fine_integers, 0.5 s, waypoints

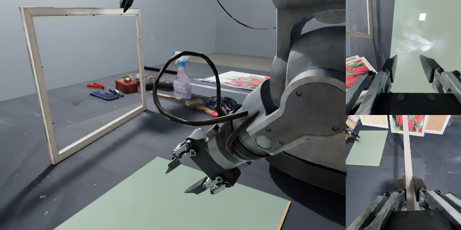R 556 150 382, -16 65 -74, 98 20 -3, 14. L 60 516 111, 68 -14 -72, -73 -20 -65, 44. Camera -171 845 383, 56 -75 -36, -80 -60 0
55580,14958,38188,-15882,-19201,-5749,1407,6038,51571,11101,-19783,17139,-9189,4411

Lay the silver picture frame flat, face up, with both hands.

55572,14964,38183,-15886,-19187,-5748,0,25011,47720,17506,-22126,19089,-12304,4926
